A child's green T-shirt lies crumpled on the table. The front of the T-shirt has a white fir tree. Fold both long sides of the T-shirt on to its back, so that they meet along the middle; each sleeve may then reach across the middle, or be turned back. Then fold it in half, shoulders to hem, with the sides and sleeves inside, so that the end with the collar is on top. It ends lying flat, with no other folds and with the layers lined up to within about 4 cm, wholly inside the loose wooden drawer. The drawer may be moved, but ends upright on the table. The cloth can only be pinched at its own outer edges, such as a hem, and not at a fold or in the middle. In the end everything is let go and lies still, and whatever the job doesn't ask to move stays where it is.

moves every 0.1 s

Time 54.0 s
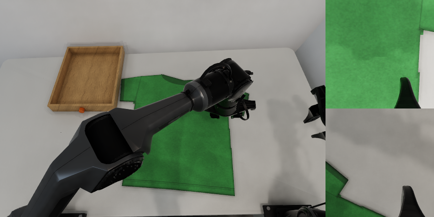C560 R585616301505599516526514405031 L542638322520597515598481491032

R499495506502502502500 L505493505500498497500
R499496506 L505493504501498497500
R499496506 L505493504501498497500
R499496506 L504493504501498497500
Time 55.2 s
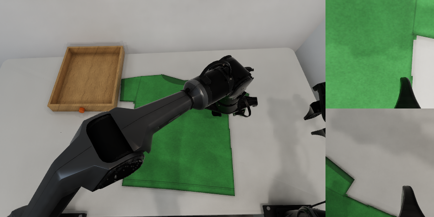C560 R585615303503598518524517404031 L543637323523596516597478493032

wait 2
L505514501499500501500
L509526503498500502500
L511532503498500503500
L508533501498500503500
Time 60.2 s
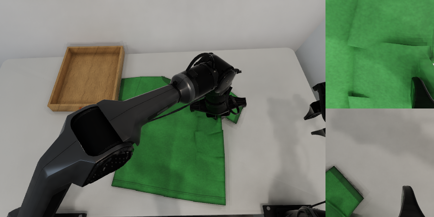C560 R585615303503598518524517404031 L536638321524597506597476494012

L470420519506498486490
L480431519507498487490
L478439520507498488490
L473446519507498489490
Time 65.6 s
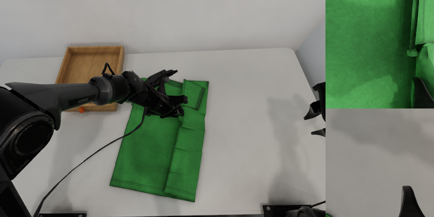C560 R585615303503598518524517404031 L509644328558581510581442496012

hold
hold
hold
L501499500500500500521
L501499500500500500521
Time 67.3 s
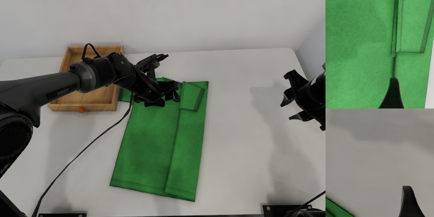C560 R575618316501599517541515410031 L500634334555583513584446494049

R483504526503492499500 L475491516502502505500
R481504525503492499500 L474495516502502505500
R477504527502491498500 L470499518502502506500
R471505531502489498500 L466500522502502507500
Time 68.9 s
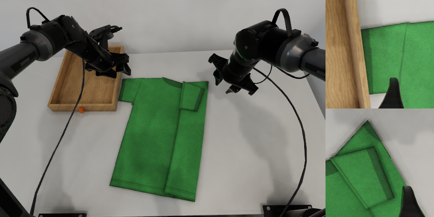C560 R538625340496598519573516434031 L461629358536591521593466490049

R471502510502493499500 L468508507499501507500
R471502508502493499500 L467508506498501507500
R467502507502492499500 L464507506498501507500
R462504506502491499500 L459507507498501508500
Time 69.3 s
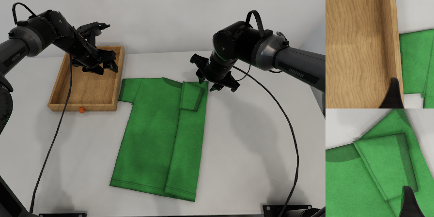C560 R526627343494598521579517441031 L450629361530593522595472491049

R472503503501493499500 L467508504498501507500
R472503501501494499500 L466508502497501507500
R468503500501493498500 L463508502497501507500
R463504500501492498500 L457507502497500508500
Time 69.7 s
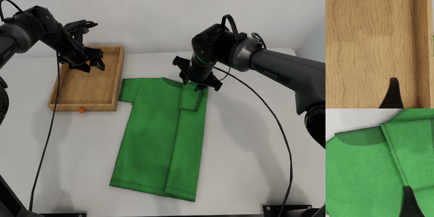C560 R514628344492597521584518449031 L438629364523595522597478492049

R472503499500494499500 L466507501497500506500
R473503497500494499500 L465507499497500507500
R469503495501493499500 L462508499497500507500
R463503494501492499500 L457507499496500508500
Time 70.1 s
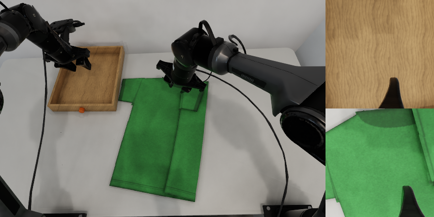C560 R503630343491597521588518456031 L426629365516596522599484495049

R471502494501493499500 L467508498496500506500
R472502493501494499500 L466508496496500506500
R470502491501493498500 L462507495496500507500
R465503490501492498500 L457507495496500508500
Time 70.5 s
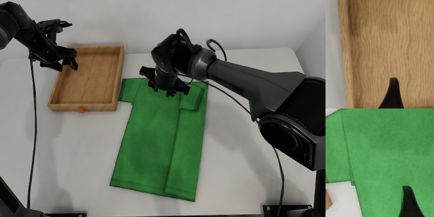C560 R492632341489597521591518464031 L415629365510597520600490497049

R474502491501494499500 L466507496496500506500
R474502489501494499500 L465507495496499506500
R470502488501493499500 L462507495495499506500
R467502487501493499500 L459507494495499507500
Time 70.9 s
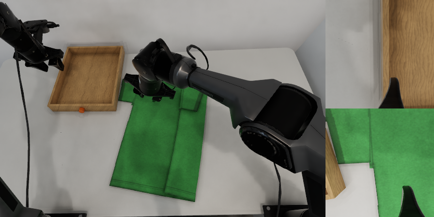C560 R481633337487597520594518471031 L403629364503598519600496500049

R474502489501494499500 L467507494496500506500
R479502489501495499500 L480508495496501504500
R482501490501496499500 L492508496497501502500
R484500492501496499500 L498507497497501501500
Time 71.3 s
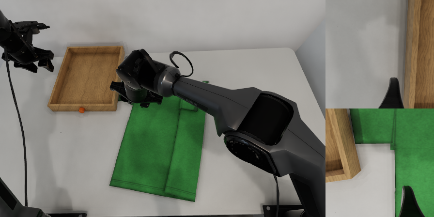C560 R473635333486597520596518477031 L396629364499598518600500502049

R487499493501497499500 L499507497497502501500
R489499494501497499500 L499507497497502501500
R492499496501498499500 L499507497497502501500
R493499497501498499500 L500506497
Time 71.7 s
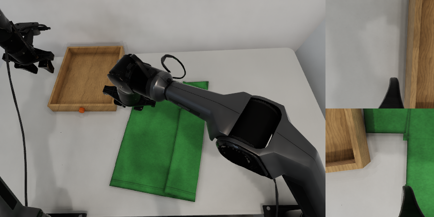C560 R468635331486597519596518480031 L396630363499599516600501501049

R494499497 L500504498
R494498496501498499500
R494498496501498499500
R497498498
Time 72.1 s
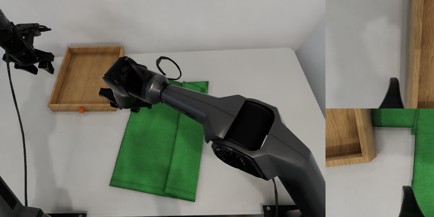C560 R466636329485597519597518482031 L395631363499599516600501500049

R499498499
R501498501
R501498501
R501497501
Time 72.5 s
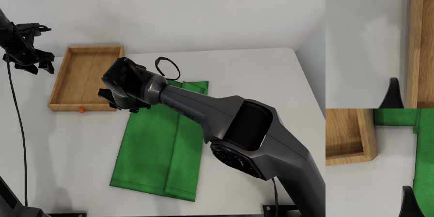C560 R466636329485597519597518482031 L396631363499599516600501500049

R502497501
R501498501
R501498500
hold
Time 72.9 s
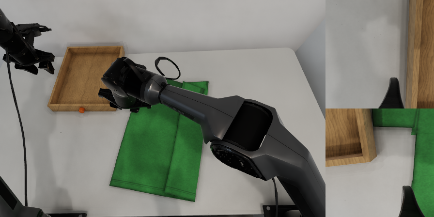C560 R466636329486597520597517482031 L396631363499599515600501500049

hold
R499513503500500498500
R498526505499500497500
R498532506498500496500
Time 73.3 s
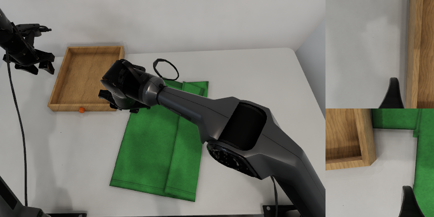C560 R465639330488597519597516483031 L396631363499599515600501500049

R499533505497500496500
R499527504498500497500
R499521503
R500517503
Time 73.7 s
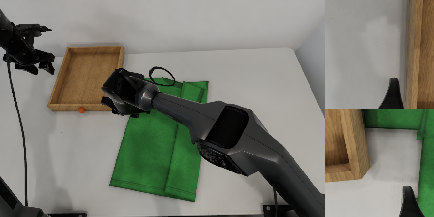C560 R465648330492598517598511483031 L396631363499599515600501500049

R500512503499500500500
R499511504
R499511504
R499511504
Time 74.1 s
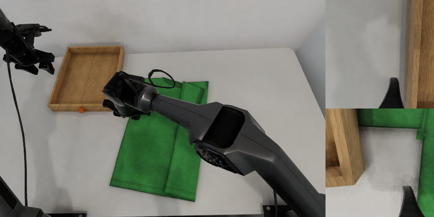C560 R465651330493598516598510483031 L396631363499599515600501500049

R498511505
R499512504500501501500
R500510504500501500469
R499507504500501501469
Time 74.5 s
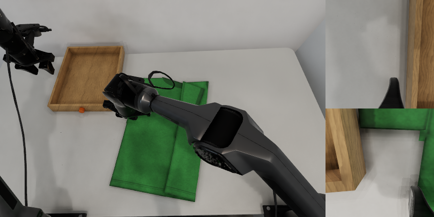C560 R465653331492598516598510483015 L396631363499599515600501500049

R499506503500501501484
R500506503500501500489
R501506503500501500489
R501506502500501500489
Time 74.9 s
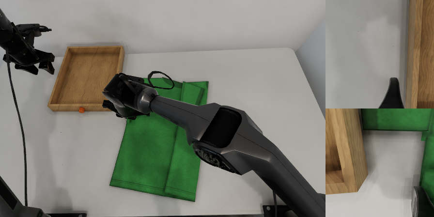C560 R464653331492598517598511483012 L396631363499599515600501500049

R501506502
R501505501
R501505501
R501505500
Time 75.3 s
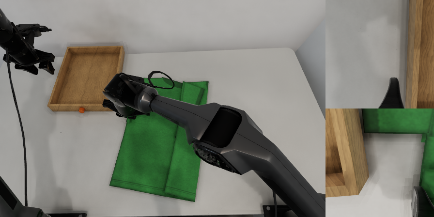C560 R464653332492598517598511483012 L396631363499599515600501500049

R502505499
R502504499
R502504499
R502504499
R502504498
R502503498
R502503499
R502503499
R502503499
R501503499
R501503499
R501502499
R501502499
R501502499
R501502499
R501502499
R501502499
R501502499
R501502499
R507482498500500503490
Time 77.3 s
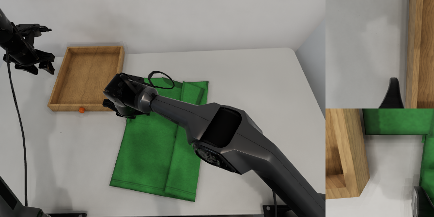C560 R465653332491598517598512483012 L396631363499599515600501500049

R512462496500500505490
R517446496501500508490
R515428499503500512490
R514417501505500515490
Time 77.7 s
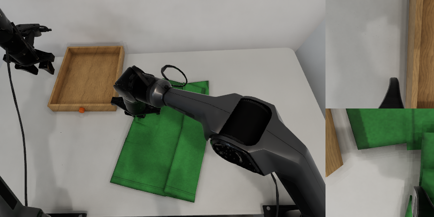C560 R473644329491599514597512481012 L396631363499599515600501500050

R515415501506500515490
R521420500506499516490
R525424498506499516490
R527434498507499517490
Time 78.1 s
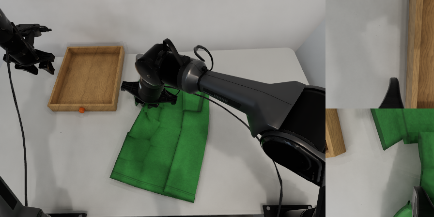C560 R484626328481597515596522480012 L396631363499599515600501500050

R527443498507499518490
R524452498507499517490
R525465498508499517490
R528475497508499518490
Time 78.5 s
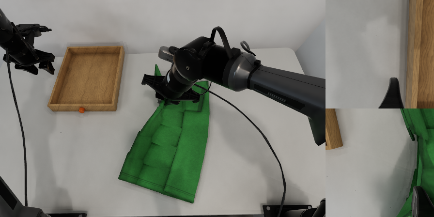C560 R496620325470594516592533481012 L396631363499599515600501500050

R525480499509499517490
R520490501509499517490
R515499503509500516490
R512503504509500515490
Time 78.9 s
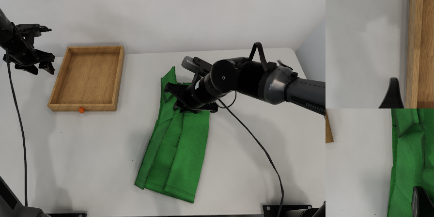C560 R505627322458589516588544481012 L396631363499599515600501500050

R505508506510500513490
R499509509510500511490
R495510511510501510490
R495502512509501507490
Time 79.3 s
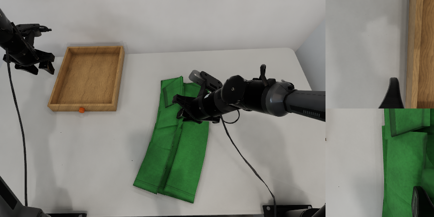C560 R507636321450585518583553482012 L396631363499599515600501500050

R494500512508501505490
R493498513507501504490
R493499512507501503490
R493497511507501503490
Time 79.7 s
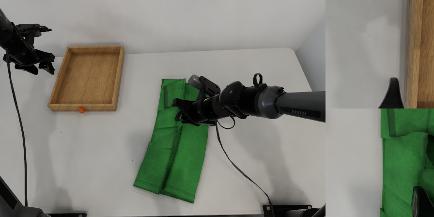C560 R506641322449583521582555483012 L396631363499599515600501500050

R494496509506500503490
R495497507505500502490
R496499505504500502490
R497501504503500501490
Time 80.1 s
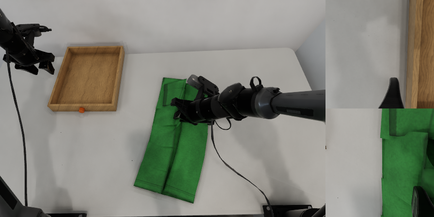C560 R504642324447581523580557484012 L396631363499599515600501500050

R498503503503500500490
R499503503
R500502502
R501501501
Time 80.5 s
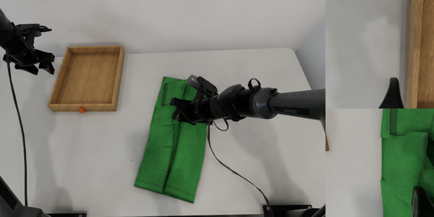C560 R503643324445580523579559484012 L396631363499599515600501500050

R502501501503500498490
R502501501502500498490
R502501501
R502501501
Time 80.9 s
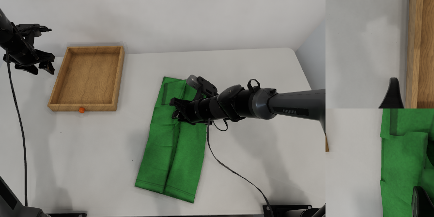C560 R503643325446580524579559484012 L396631363499599515600501500050

R502500501
R502500500
hold
R502500501
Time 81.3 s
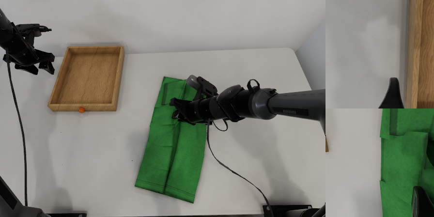C560 R503643325446581524580558484012 L396631363499599515600501500050

R502500501
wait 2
R502500501
R502500501501500499521
R501500501501500499521
R500498501501500500515
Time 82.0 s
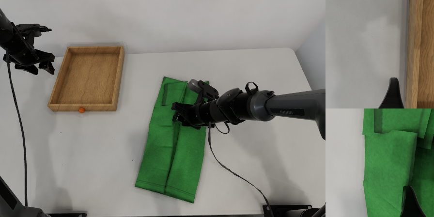C560 R506647323450583523582554483030 L396631363499599515600501500050

R494487505503500504500
R493485506503500504500
R493486505503500504500
R495490505502501503500
